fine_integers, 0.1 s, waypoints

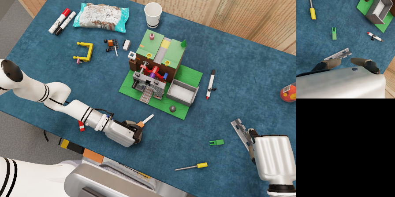R 292 -302 185, 32 19 -93, 79 48 38, 20, tips -4 75 124, -2 120 131, -9 86 77, -27 86 72, -46 90 69. L 227 37 7, 64 -35 -68, -48 -88 -1, 21, tips -2 73 133, 0 119 140, 10 86 85, 28 87 81, 46 93 78. Camera 132 -46 767, 28 11 -95, 39 -92 0
29186,-30219,18520,14318,25327,4947,1994,-381,7529,12408,-207,12016,13071,-894,8603,7709,-2676,8557,7207,-4578,9045,6882,22657,3708,718,26308,-6795,11427,2086,-205,7330,13345,-7,11899,14033,974,8576,8510,2767,8705,8065,4627,9330,7785

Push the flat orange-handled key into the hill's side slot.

29193,-30172,18544,14204,25420,4868,2653,-382,7595,12387,-201,11938,13043,-892,8604,7703,-2675,8557,7206,-4577,9045,6882,23087,4147,4667,26324,-6760,11443,0,-205,7328,13346,-7,11899,14033,974,8577,8509,2767,8705,8064,4629,9330,7790
